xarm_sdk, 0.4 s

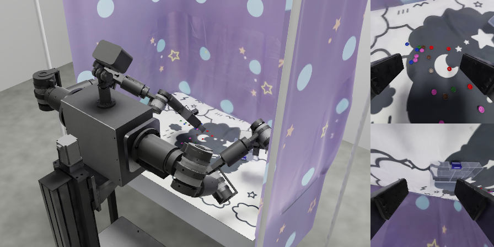R 583 -295 94, 52 23 -82, -41 91 -1, 71. L 594 60 65, 59 -20 -78, -32 -95 0, 86. Camera -773 -1010 1260, 63 53 -56, 64 -76 0
right.set_servo_cartesian([582.6, -295.5, 94.3, -179.6, 34.8, -155.6])
right.set_gripper_position(706)
left.set_servo_cartesian([594.3, 59.7, 64.7, 179.7, -38.4, -18.2])
left.set_gripper_position(850)

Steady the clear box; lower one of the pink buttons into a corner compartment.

right.set_servo_cartesian([594.0, -290.8, 80.8, -179.7, 34.8, -156.0])
right.set_gripper_position(228)
left.set_servo_cartesian([611.0, 74.8, 52.0, 179.7, -39.0, -19.7])
left.set_gripper_position(229)
